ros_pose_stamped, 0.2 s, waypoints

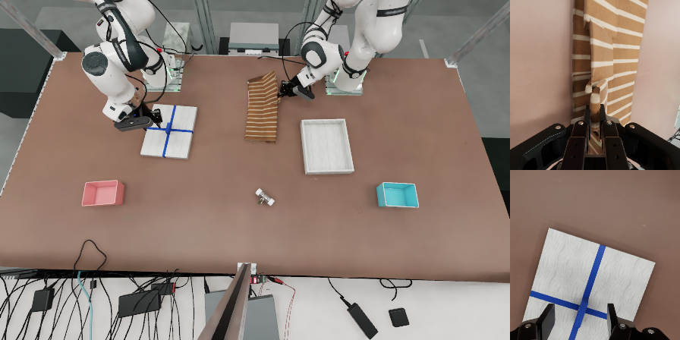R 410 -419 203, 1 0 -100, 24 -97 0, 55. L 137 150 69, 1 -63 -78, 4 -78 63, 12. Camera 872 33 1034, -31 -1 -95, -2 100 0
right_pose: {position: {x: 0.4103, y: -0.4189, z: 0.2030}, orientation: {x: 0.993, y: 0.121, z: 0.003, w: 0.000}}
right_gripper: {position: 0.0555}
left_pose: {position: {x: 0.1372, y: 0.1496, z: 0.0692}, orientation: {x: 0.943, y: 0.020, z: -0.004, w: 0.333}}
left_gripper: {position: 0.0119}

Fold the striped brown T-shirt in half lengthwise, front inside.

right_pose: {position: {x: 0.4104, y: -0.4189, z: 0.2029}, orientation: {x: 0.992, y: 0.126, z: 0.002, w: -0.001}}
left_pose: {position: {x: 0.1381, y: 0.1520, z: 0.0694}, orientation: {x: 0.932, y: 0.005, z: 0.000, w: 0.362}}
left_gripper: {position: 0.0000}
